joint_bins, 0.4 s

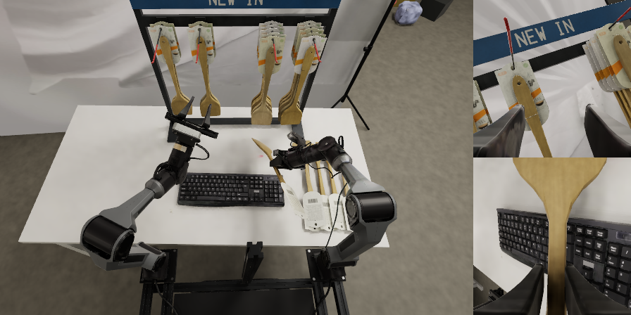R joints -5 97 -62 52 59 -20, 327 -123 171, 13 68 -72, 2 -73 -69, 15. L joints -26 81 -47 -2 -53 27, 391 132 427, 84 -35 41, -19 -91 -38, 50. Camera -146 24 1016, 51 0 -86, 0 -100 0

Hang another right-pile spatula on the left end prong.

145 137 116 143 135 156 0 148 96 161 192 119 89 128
